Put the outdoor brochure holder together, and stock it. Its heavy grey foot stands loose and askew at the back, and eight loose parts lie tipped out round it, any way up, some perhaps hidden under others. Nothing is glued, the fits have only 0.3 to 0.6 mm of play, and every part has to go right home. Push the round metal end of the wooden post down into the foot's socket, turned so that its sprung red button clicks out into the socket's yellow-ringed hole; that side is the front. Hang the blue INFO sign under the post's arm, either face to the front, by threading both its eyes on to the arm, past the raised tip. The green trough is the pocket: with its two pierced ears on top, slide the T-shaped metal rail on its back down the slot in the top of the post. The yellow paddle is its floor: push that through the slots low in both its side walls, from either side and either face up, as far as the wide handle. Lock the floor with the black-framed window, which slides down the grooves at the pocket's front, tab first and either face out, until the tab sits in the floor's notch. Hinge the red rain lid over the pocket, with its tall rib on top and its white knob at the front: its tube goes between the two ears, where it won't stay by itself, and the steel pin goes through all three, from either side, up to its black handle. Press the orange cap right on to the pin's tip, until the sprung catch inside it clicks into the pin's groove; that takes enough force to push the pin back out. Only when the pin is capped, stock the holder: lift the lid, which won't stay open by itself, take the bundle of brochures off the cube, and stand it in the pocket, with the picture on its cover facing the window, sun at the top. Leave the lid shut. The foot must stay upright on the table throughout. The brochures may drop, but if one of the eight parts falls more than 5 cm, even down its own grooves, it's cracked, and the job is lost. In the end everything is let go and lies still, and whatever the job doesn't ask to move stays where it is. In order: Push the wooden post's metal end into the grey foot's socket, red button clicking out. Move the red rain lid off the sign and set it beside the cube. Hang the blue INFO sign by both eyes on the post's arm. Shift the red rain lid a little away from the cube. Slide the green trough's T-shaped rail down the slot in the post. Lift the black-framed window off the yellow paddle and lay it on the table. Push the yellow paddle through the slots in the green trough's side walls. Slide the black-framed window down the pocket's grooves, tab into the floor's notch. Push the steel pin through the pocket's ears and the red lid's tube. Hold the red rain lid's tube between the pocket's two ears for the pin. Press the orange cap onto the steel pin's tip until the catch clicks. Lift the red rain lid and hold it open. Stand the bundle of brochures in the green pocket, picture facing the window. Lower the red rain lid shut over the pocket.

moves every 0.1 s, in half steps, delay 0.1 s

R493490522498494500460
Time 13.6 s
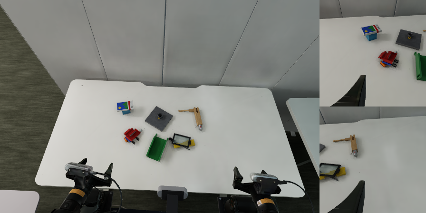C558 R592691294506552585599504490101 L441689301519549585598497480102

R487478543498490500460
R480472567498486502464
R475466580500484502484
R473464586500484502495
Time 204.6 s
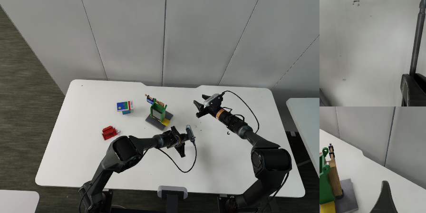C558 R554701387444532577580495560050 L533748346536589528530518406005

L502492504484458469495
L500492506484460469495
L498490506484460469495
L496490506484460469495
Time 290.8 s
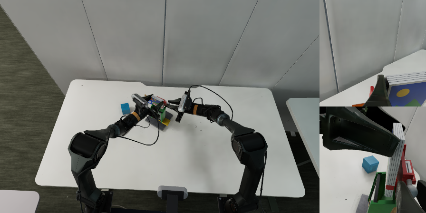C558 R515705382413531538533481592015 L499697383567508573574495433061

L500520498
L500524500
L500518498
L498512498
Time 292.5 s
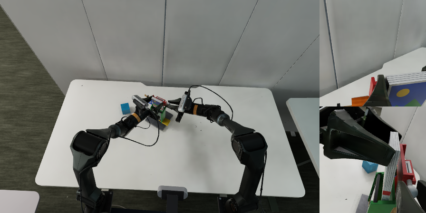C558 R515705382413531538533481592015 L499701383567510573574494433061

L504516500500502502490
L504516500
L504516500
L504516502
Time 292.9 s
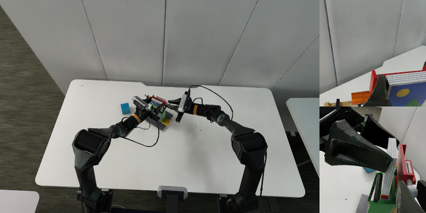C558 R515705382413531538533481592015 L499704384567510573574494433061

L504514500
L504514500
L502514502500500502490
L502516502
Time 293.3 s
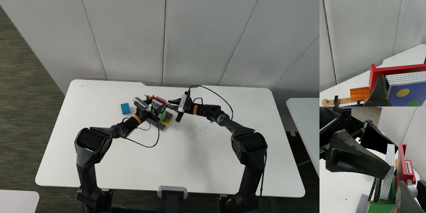C558 R515705382413531538533481592015 L499706384568511573574495433061

L502514502
L504514502498500500490
L504514502496500502490
L506514504
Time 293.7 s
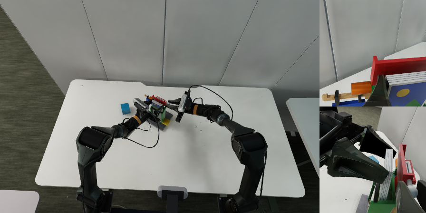C558 R515705382413531538533481592015 L499709384567512573574494433061

L506512504
L508514505496500502490
L508514505496502504490
L508514507494502504490
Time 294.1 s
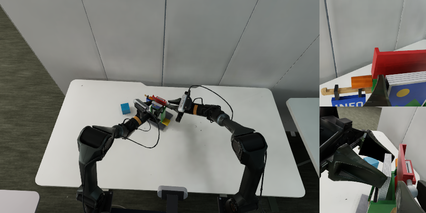C558 R515705382413531538533481592015 L499712384567514573574494434061

L508514505
L508514503
L508516503496502504490
L510516503494502504490
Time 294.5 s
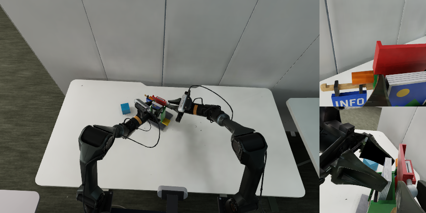C558 R515705382413531538533481592015 L499714385566516573575494434061

L510512503496502504490
L510508503
L508506501
L508502501
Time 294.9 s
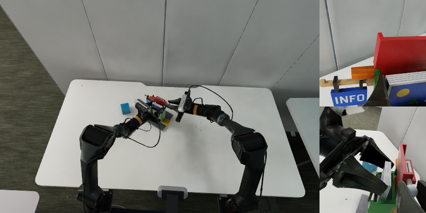C558 R515705382413531538533481592015 L499716385566519573575493434061

L508500501
L508498501
L508498501
L506498500
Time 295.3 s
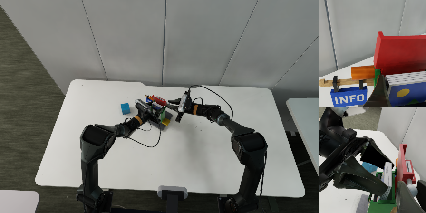C558 R515705382413531538533481592015 L499716386566519573575493434061

L506500498
L504502498
hold
hold
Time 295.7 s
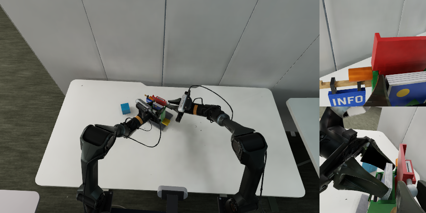C558 R515705382413531538533481592015 L500716386566519572574494433061

hold
hold
L500500500498500500515
L500498500498500500515
L500500500500500500512
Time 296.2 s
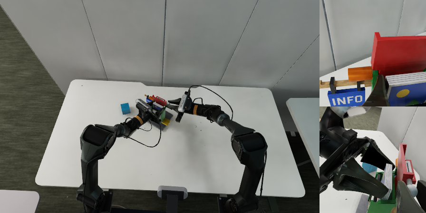C558 R515705382413531538533481592015 L500716386566519572574493433068

hold
hold
hold
L487498489
L477496479
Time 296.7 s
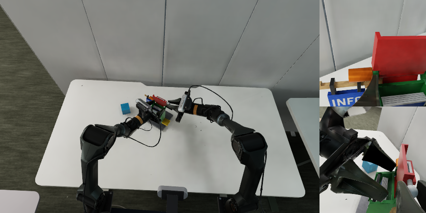C558 R515705382413531538533481592015 L500716386567519572574493433075

L477496481
L479492481
L481490483
L479490483
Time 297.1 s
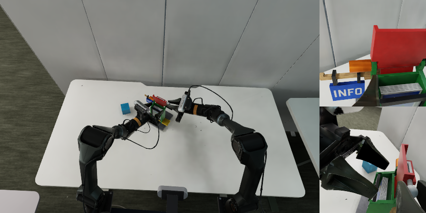C558 R515705382413531538533481592015 L498717383567521572574493433075

L481490485
L481490485
L483490485
L483492485
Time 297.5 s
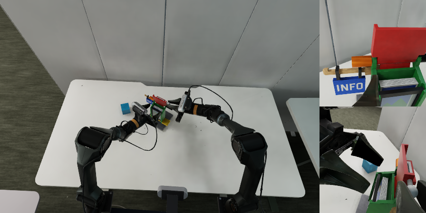C558 R515705382413531538533481592015 L496716380567520572574492433075

L485492489
L490492493
L494494496
L494494498
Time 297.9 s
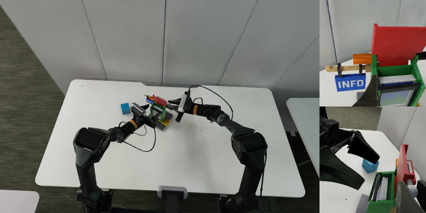C558 R515705382413531538533481592015 L494715379567520572574492433075

L494494498
L494496498
L496496498
hold
hold
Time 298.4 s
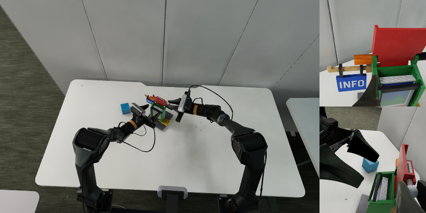C558 R515705382413531538533481592015 L494715378567520572574493433075

hold
hold
hold
R498500500502500498500 L481496477498500500526
R494502498504498496500 L459490456498500500526
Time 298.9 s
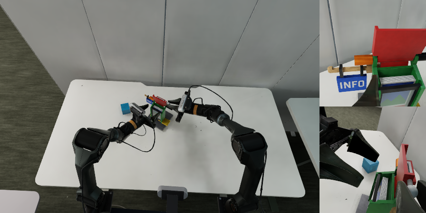C558 R515705382413531538533481592015 L494715378567519572574493433075

R494502498504498496500 L459490456500500500513
R494502496507498492500 L459490453
R494502496511498489500 L455488447
R494502496511498489500 L461490454
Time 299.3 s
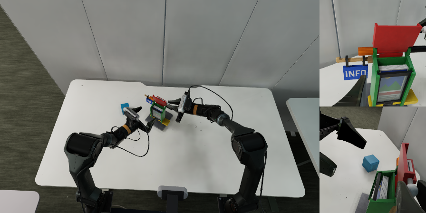C558 R515705382413531538533480592015 L487713371567520572574493433100

R492500495513498489500 L478494473
R490498493515498489500 L493498490
R489496491519500487500
R489494489521500487500
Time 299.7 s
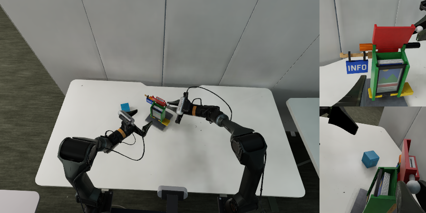C558 R514707381414535538529472591015 L482711366567519572574494433100

R491492491521502489500
R492490493521502491500
R492492495521502491500
R492492495521502491500
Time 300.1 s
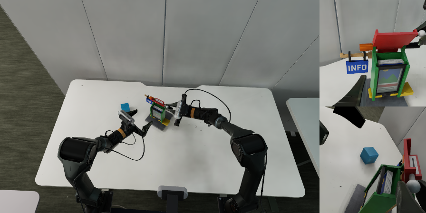C558 R513708379416536541527462589015 L482711366567519572574494433100

R492492493519502489500
R492492493519502489500
R492492493519502491500
R494494494521502491500
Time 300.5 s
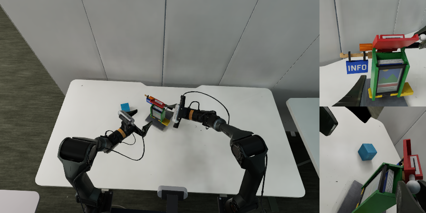C558 R512709377419538545523451584015 L482711366567519572574494433100

R494494494521502491500
R494494494521502489500
R494494494521502489500
R494494494519502491500
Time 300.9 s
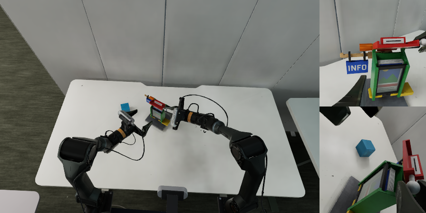C558 R511711376421538548520441578015 L482711366567519572574494433100

R494496494519500491500
R494496494519500491500
R494496494519500491500
R494496494519502491500
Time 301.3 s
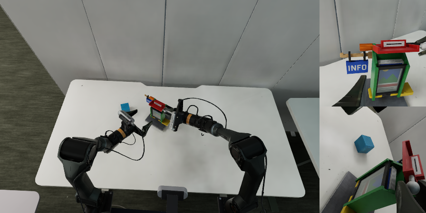C558 R510712375423538552516433572015 L482711366567519572574493433100

R494496496521502491500
R494498496521502489500
R494496496519500491500
R494498496519500491500
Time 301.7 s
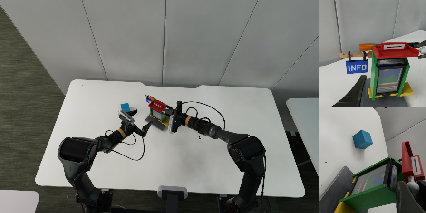C558 R510714375425537556511424564015 L482711366567519572574493433100

R494500496519500491500
R492502497519500491500
R492502497519500491500
R492504497518500493500
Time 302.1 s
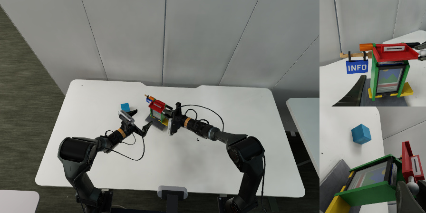C558 R510715374428536560506417556015 L482711366567519572574493433100

R492506497518500493500
R494506496518500493500
R494506496519500491500
R492506499519498491500
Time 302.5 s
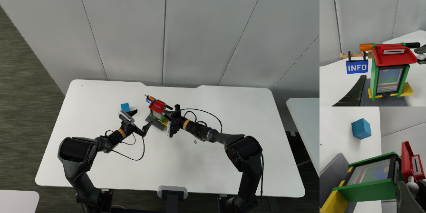C558 R510717374430534563501412548015 L482711366567519572574493433100

R492506499520498493500
R494504498518500493500
R494504498518500493500
R494504498520500493500
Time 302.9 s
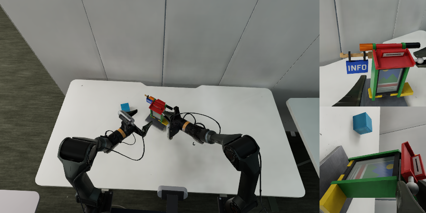C558 R510719374432532566495408540015 L482711366567519572574493433100

R494504500519500491500
R494504500519498491500
R494504500516498493500
R494502498514498495500
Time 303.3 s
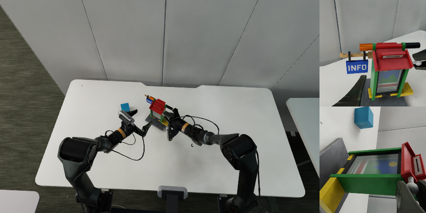C558 R510720375434530569489405530015 L482711366567519572574493433100

R494498498508500499512
R494498496504500500512
R494496496502500502506
R494498496
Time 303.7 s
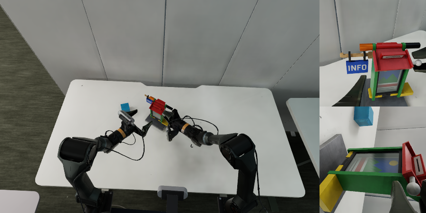C558 R510721375434528570487404526026 L482711366567519572574493433100

R494498496
R494498496
R496498498
hold
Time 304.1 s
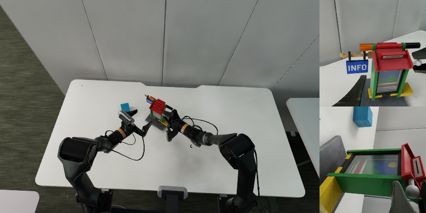C558 R509720374434527570488404526027 L482711366567519572574493433100

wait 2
R517494485
R534490472
R549482457500500500540
R553472455502500500540
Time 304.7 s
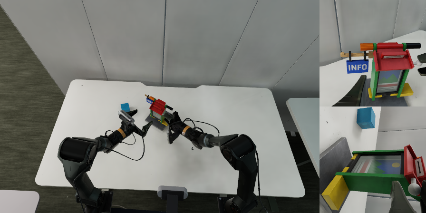C558 R512721371434529569487405527034 L482711366567519572574493433100

R549472459502500500540
R540474465504500500540
R532476472504500502527
R527478476504500502509
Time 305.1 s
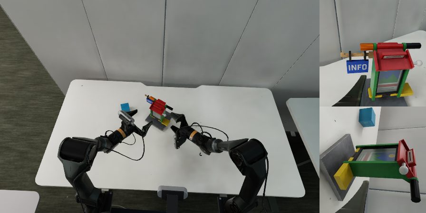C558 R519718364434529570487405528096 L482711366567519572574493433100

R523482481
R519484485
R517484489
R515484489
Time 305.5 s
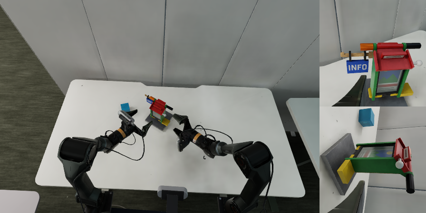C558 R523717360434528570488405527101 L482711366567519572574493433100

R515486489
R515486489
R512488493
R508488496
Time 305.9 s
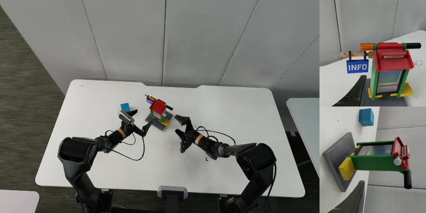C558 R525716358434528570488405527101 L482711366567519572574493433100

R504490500
R504490500
R504490500
R504490500
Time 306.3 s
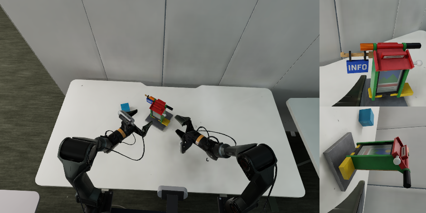C558 R525716358434528570488404527101 L482711366567519572574493433100

R502492500
R502496500
hold
hold
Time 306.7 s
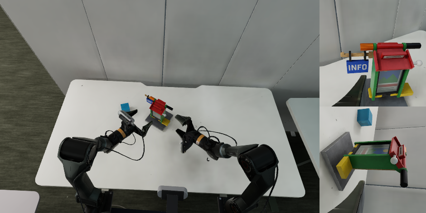C558 R525715358434527570488404526101 L482711366567519572574493433100

hold
hold
hold
hold
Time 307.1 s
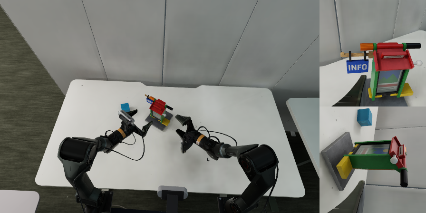C558 R525715358434527570488404526101 L482711366567519572574493433100

hold
hold
hold
hold
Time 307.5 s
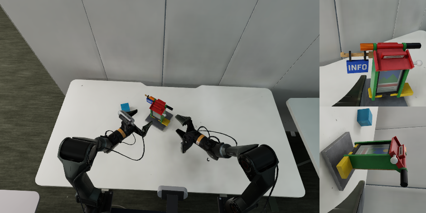C558 R525715358434527570488404526101 L482711366567519572574493433100

hold
hold
hold
hold
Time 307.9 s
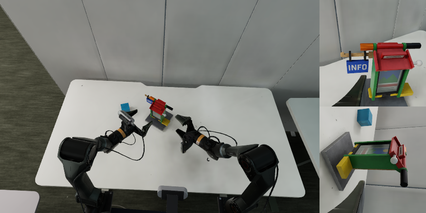C558 R525715358434527570488404526101 L482711366567519572574493433100

done
